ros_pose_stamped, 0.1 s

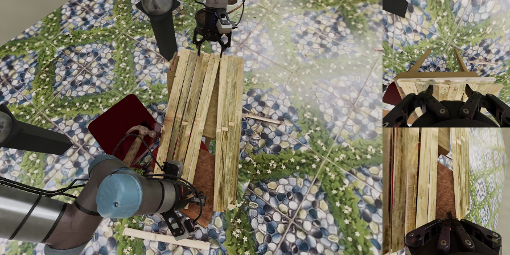R 758 -51 29, 45 29 -84, 71 46 54, 0. L 408 384 17, 28 -39 -88, 82 57 1, 88. Camera 702 -8 600, -21 18 -96, 72 69 -3
right_pose: {position: {x: 0.7577, y: -0.0513, z: 0.0286}, orientation: {x: 0.460, y: 0.843, z: 0.245, w: 0.136}}
right_gripper: {position: 0.0000}
left_pose: {position: {x: 0.4082, y: 0.3841, z: 0.0170}, orientation: {x: 0.450, y: 0.857, z: -0.113, w: 0.222}}
left_gripper: {position: 0.0876}

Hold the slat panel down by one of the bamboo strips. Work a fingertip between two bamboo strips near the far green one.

right_pose: {position: {x: 0.7777, y: -0.0366, z: 0.0298}, orientation: {x: 0.459, y: 0.843, z: 0.246, w: 0.136}}
left_pose: {position: {x: 0.4068, y: 0.3855, z: 0.0150}, orientation: {x: 0.450, y: 0.858, z: -0.113, w: 0.219}}
